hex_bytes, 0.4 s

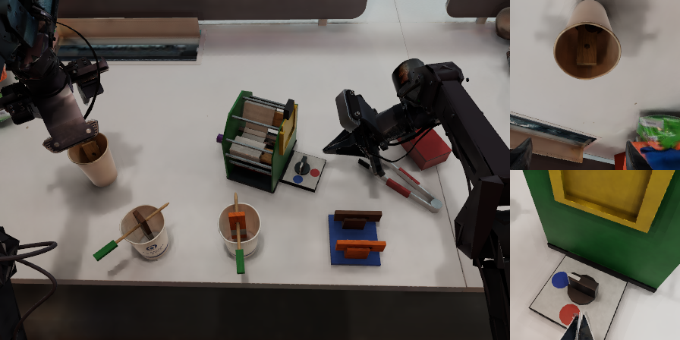R 118 646 491, -84 53 -4, -5 0 100, 0. L -326 502 481, -18 93 33, -88 0 -47, 59. Camera 711, -3 82 57, 100 4 0

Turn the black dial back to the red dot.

7F380589F800800800FFF80080080080080080051A
